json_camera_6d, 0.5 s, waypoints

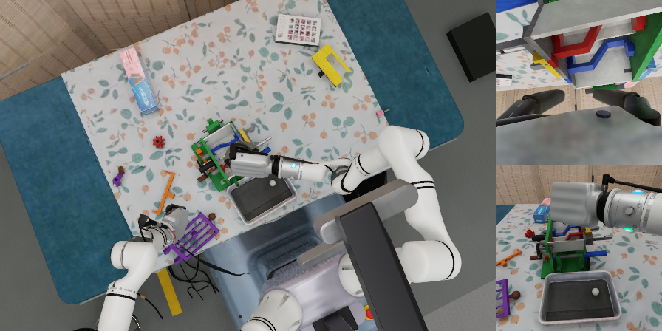R -30 -54 1229, -30 -61 73, -94 33 -11, 30, tips -11 71 130, -10 124 137, -17 87 82, -34 86 77, -53 91 74. L -262 165 1201, -77 -2 63, 63 -5 77, 25, tips -5 70 134, -4 120 141, 7 85 85, 25 87 81, 44 93 78. Camera 1385, 0 -11 -99
{"right": {"position": [-0.030, -0.054, 1.229], "rotation": [0.171, 0.724, 0.669, -0.938, 0.327, -0.113], "gripper": 0.030, "thumb": [-0.011, 0.071, 0.130], "index": [-0.010, 0.124, 0.137], "middle": [-0.017, 0.087, 0.082], "ring": [-0.034, 0.086, 0.077], "little": [-0.053, 0.091, 0.074]}, "left": {"position": [-0.262, 0.165, 1.201], "rotation": [-0.017, -0.998, -0.056, 0.635, -0.054, 0.771], "gripper": 0.025, "thumb": [-0.005, 0.070, 0.134], "index": [-0.004, 0.120, 0.141], "middle": [0.007, 0.085, 0.085], "ring": [0.025, 0.087, 0.081], "little": [0.044, 0.093, 0.078]}}

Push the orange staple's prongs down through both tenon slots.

{"right": {"position": [0.096, -0.125, 1.268], "rotation": [-0.140, 0.770, 0.623, -0.988, -0.068, -0.139], "gripper": 0.038, "thumb": [-0.011, 0.071, 0.130], "index": [-0.010, 0.124, 0.137], "middle": [-0.017, 0.087, 0.082], "ring": [-0.034, 0.086, 0.077], "little": [-0.053, 0.091, 0.074]}, "left": {"position": [-0.298, 0.121, 1.291], "rotation": [-0.563, -0.759, -0.329, 0.494, -0.627, 0.602], "gripper": 0.031, "thumb": [-0.005, 0.071, 0.134], "index": [-0.004, 0.119, 0.141], "middle": [0.007, 0.085, 0.085], "ring": [0.025, 0.087, 0.081], "little": [0.044, 0.093, 0.078]}}
